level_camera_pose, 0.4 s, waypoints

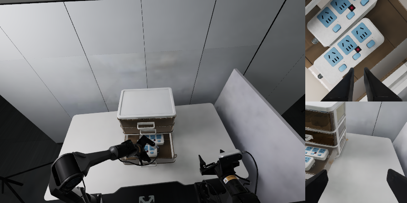R 254 654 249, -13 46 88, 98 -9 19, 100. L -81 830 332, 20 94 27, 79 1 -62, 16. Camera 920, -2 74 67, 100 3 0
R563663312487546588598491519100 L480707333520594527579501438016

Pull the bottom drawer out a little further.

L480708329520594527578501438015
